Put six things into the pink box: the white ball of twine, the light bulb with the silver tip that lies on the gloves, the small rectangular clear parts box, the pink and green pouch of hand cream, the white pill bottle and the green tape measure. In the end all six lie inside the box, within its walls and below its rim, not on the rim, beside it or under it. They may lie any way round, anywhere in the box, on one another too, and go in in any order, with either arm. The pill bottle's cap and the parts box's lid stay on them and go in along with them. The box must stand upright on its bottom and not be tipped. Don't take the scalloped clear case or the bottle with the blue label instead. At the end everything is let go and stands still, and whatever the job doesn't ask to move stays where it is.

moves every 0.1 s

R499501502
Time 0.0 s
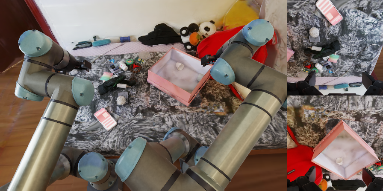C556 R574645390498588548400500495088 L419643383499587550400501496087

R495504507499499501500
R489509515497498503500
R481515523494497505500
R473519531493496505500
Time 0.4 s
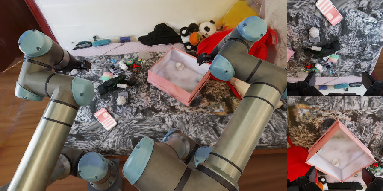C556 R570649395493590543400496493088 L419643383499587550400501496087

R463526537491495505500
R452532541490494504500
R440539543489494504500
R428546542488494502500
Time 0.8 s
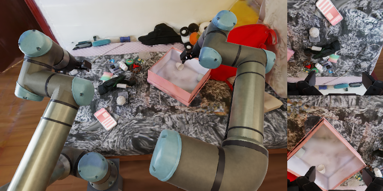C556 R551662410485594530402489486088 L419643383499587550400501496087

R416554538488494501500
R405560530488494499500
R396565520488494497500
R391568509489493496500
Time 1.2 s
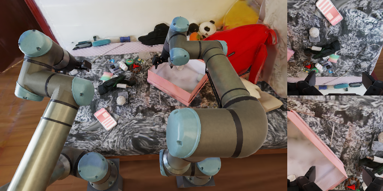C556 R516684420486598514403488481088 L419643383499587550400501496087

R390570498490493494500
R393570486492494494500
R399568476494495493500
R409564469495495493500
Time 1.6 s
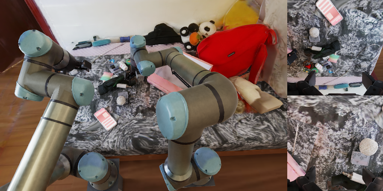C556 R477710414493600503404494474088 L419643383499587550400501496087

R423556467496495494500
R438547469497496495500
R455535474499497496500
R472522483500498497500
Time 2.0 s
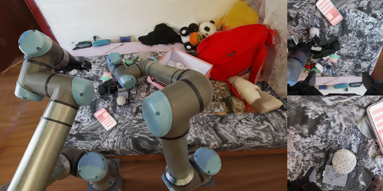C556 R456726403500600500405499469088 L419643383499587550400501496087

R488509493
R497502499
hold
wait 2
R498505501
